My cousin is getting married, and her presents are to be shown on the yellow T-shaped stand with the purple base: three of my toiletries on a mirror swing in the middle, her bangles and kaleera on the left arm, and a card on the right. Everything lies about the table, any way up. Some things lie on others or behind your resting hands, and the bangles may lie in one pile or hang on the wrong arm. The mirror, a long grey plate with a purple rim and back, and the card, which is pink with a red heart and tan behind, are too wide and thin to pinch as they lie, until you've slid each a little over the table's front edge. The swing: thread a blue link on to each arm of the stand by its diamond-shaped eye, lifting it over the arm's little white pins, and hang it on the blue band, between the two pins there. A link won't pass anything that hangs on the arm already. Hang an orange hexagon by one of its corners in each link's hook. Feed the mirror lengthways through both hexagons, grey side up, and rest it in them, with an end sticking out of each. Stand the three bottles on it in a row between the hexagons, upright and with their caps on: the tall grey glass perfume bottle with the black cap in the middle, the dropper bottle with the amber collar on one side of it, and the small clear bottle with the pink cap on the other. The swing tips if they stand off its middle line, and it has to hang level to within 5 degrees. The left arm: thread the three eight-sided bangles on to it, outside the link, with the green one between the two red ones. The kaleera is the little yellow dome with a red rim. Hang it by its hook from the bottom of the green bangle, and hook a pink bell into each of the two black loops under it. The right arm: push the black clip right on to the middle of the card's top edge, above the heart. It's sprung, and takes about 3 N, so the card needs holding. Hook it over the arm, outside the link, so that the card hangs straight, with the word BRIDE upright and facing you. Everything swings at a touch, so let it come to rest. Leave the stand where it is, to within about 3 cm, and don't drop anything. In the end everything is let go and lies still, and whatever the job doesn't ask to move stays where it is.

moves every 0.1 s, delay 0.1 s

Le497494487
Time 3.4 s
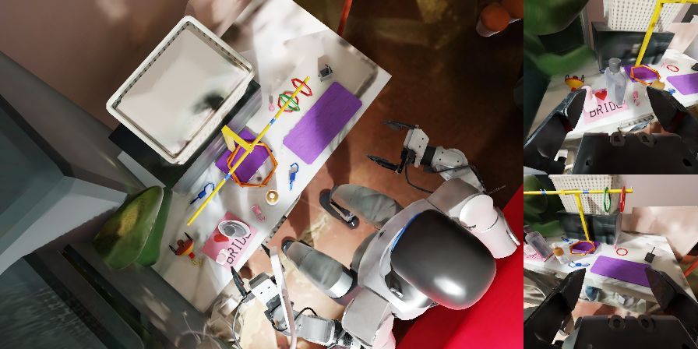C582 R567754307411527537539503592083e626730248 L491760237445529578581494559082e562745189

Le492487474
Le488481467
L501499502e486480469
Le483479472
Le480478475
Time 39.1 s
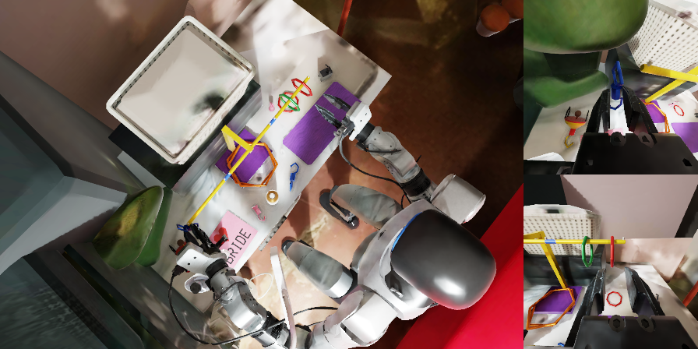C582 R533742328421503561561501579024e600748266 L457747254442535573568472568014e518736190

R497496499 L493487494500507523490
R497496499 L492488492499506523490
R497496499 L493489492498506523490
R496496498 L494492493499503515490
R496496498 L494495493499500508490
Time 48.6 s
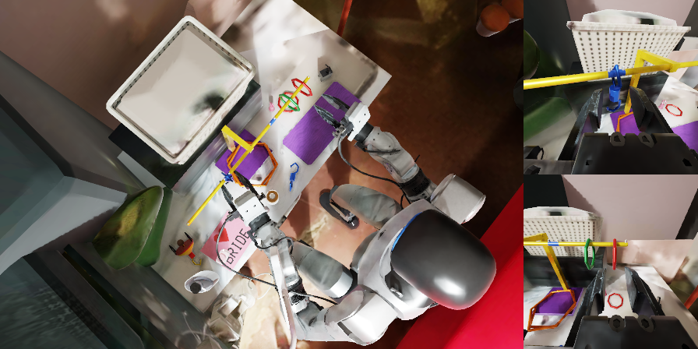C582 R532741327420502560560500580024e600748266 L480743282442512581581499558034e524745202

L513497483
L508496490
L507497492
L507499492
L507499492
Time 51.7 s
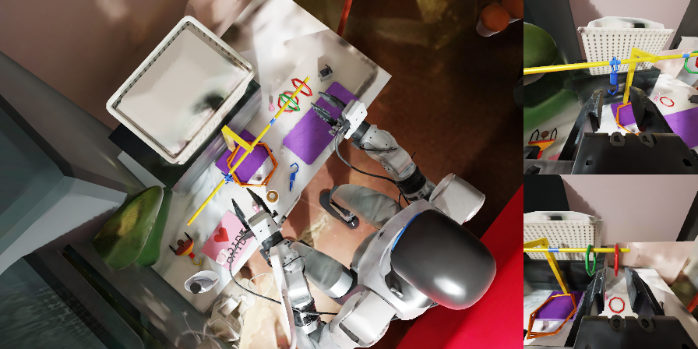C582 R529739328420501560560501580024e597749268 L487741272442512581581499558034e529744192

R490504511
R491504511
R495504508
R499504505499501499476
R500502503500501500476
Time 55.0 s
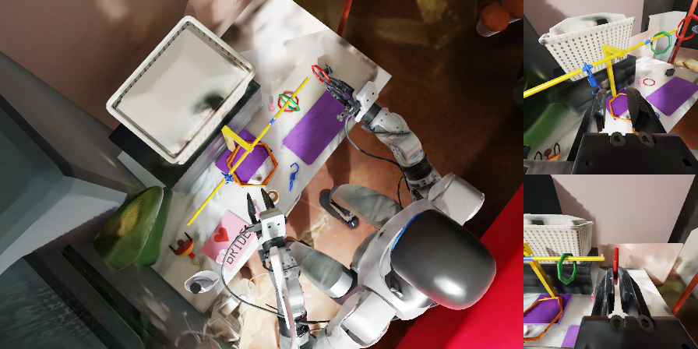C582 R536735337422503562562500578006e599748274 L496739274469523592595517527025e520735186

R513495482504488494495 L517490503494519507500
R511496483506484492495 L517490503495519507500
R510497483506482491495 L517489503496519507500
R511498483506482491495 L517490503497519506500e487482500
R510497482506482491495 L515492502497519507500e488483502
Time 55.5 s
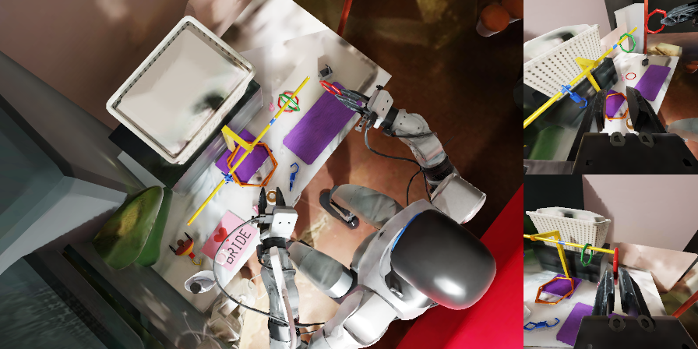C582 R541733329410507544543488590006e610745274 L505736275496530595596528495025e514728186

R509498481506482491495 L515492502497520506500
R507499479506482492495 L516491503498520506500
R505501478506482492495 L514491503499519507500
R502502477505483493495 L513492502499519507500
R500503476505484493495 L513493502499519507500
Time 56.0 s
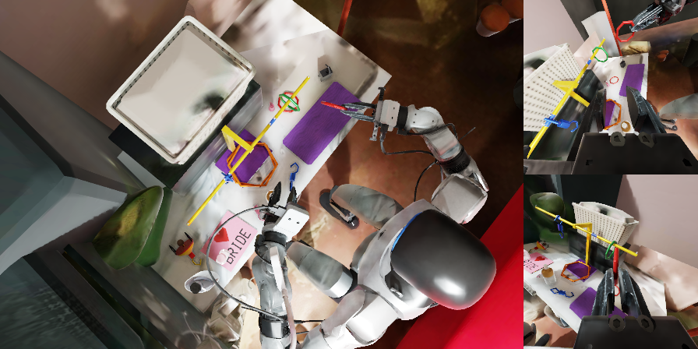C582 R543732318403516517512475596006e617740278 L514732277524534591587535464025e509723189

R496505475504485494495 L513492502500520506500
R494506473504485495495 L514492503501520506500
R493506474504485495495 L514492503501520506500
R492504474505484496495 L514492502501520506500
R492502475505482496495 L506495501501512504500
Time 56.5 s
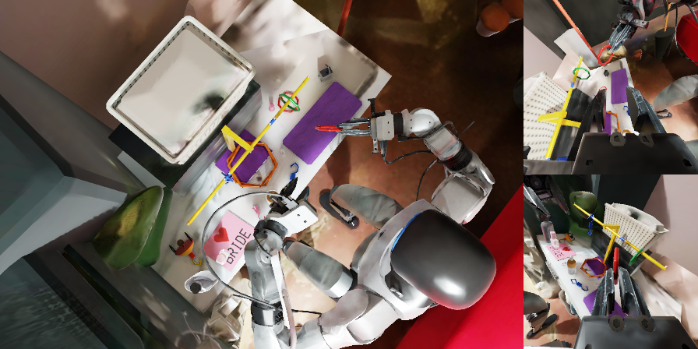C582 R540733306403522493486469594006e619737282 L522729278549537579567541439025e506722195

R492501476506481497495e498492518 L500497501501504502500
R492500478506480497495e495491521 L496498501
R493500480504481497495 L496497502
R496500488502487498495 L496497502
R498501491502489498495 L496497502
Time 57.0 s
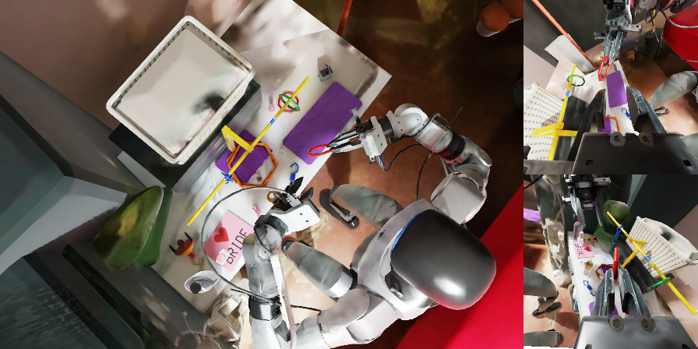C582 R535731295410527466458461582006e616735290 L524729277555538575562542433025e505722197

R498501492502489498495 L496496502
R497500492503490498495 L496496502
R499501497501494498495 L496496501
R500501498501495499495 L496496501
R499500498501495499495 L497496501
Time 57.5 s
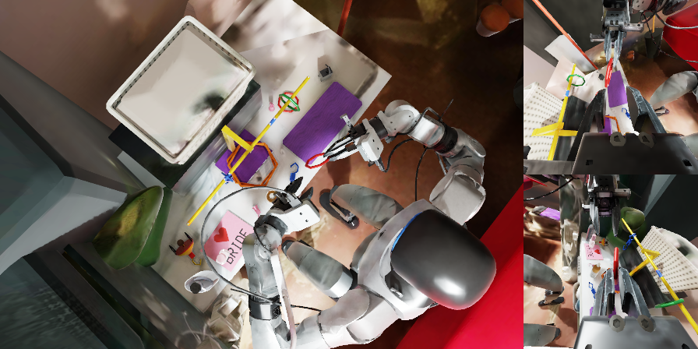C582 R533731290417530453444459572006e612734295 L524729278555538575562542433025e505722197

R498499497502494499495 L497496502
R498499497502494499495 L497496502
R498500498501494499495 L497496501
R499500500500497499495 L497497501
R500501503 L497496501
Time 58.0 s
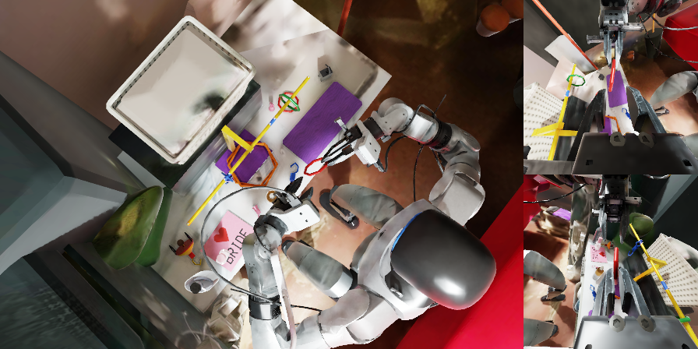C582 R532730287423532445437456564006e609733297 L524729278555538575562542433025e505722197

R501501504 L497496501
R501501505 L497497501
R501500505 L497497501
R501500505 L497496501
R501500505 L497496502
R501501505 L497496502
R501501505 L497496501
R501501505 L497497501
R500501506 L497496501
R501501506 L497496501
R501500505 L497497501
R500500504 L497496501
R500500504 L497496501
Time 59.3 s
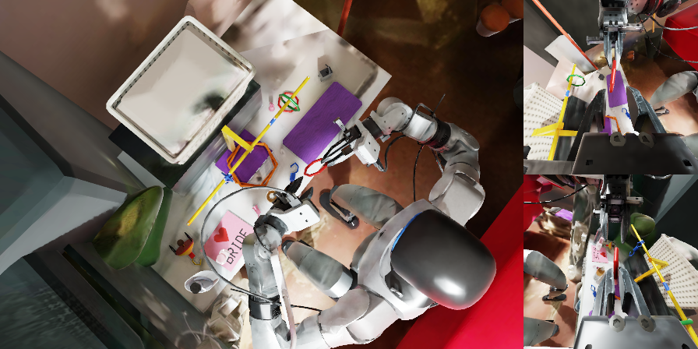C582 R532730287423532445436457564006e609733298 L524729278555538575562542433025e505722197

R500500504 L497497501
R500500504 L497497501
R500500504 L497496501
R500500504 L497496501
R500500503 L497496501
R501500502 L497496501
L497496501
L497497501
L498498501
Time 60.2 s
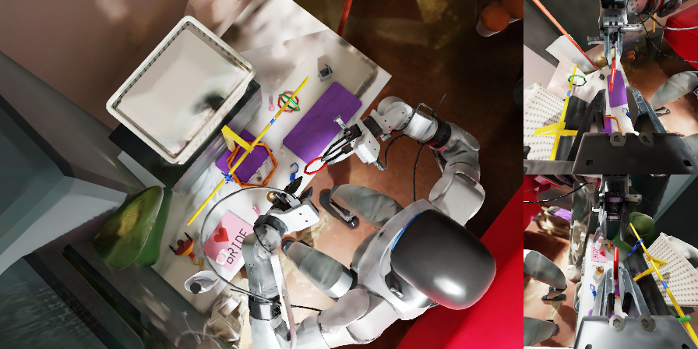C582 R532730288423532445437457565006e609733298 L524728278554538575562543434025e505722197

L498499501
hold
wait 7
L504502506499502501500
L506504510498504502500
L505506509497503502500
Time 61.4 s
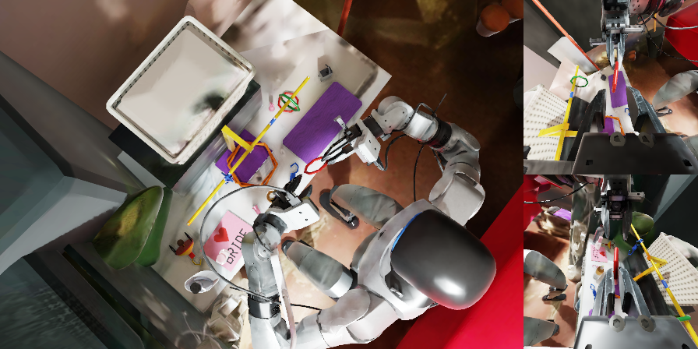C582 R532730288423532445437457565006e609733298 L524727279554538575560544434025e504722199

L504508507497501501500
L505508506
L506507507
L504505504
L504504504
